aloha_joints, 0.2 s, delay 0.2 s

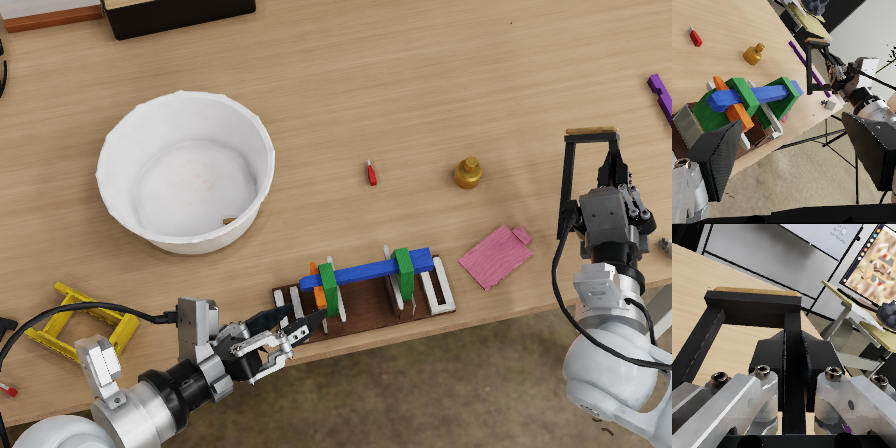R joints -29 34 -28 104 47 -15 64, 624 -393 117, 91 -42 -9, -33 -82 47, 11. L joints 3 -24 49 -107 -114 17 14, 504 36 151, 42 -87 -26, -50 -46 73, 69. Camera 181 80 1010, 44 -11 -89, -24 -97 0
[0.045, -0.421, 0.853, -1.863, -1.996, 0.295, 0.246, 0.68, -0.508, 0.599, -0.493, 1.814, 0.821, -0.259, 1.115, 0.11]

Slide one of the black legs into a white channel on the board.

[-0.141, -0.596, 0.830, -1.698, -1.567, 0.547, 0.418, 0.69, -0.522, 0.443, -0.611, 1.809, 0.430, -0.159, 0.883, 0.00]
